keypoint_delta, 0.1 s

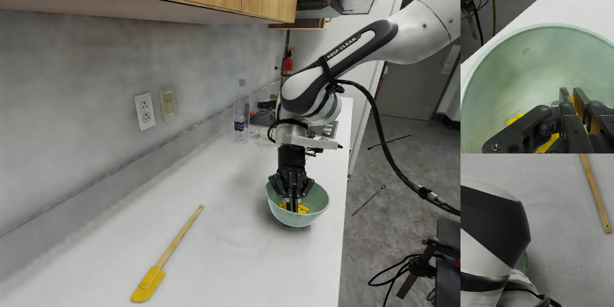R 168 406 462, -5 74 -67, -96 -22 -18, 10. Camera 456, 0 47 88, 100 -1 0

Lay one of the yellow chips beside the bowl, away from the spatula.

R499447504504525538522533540
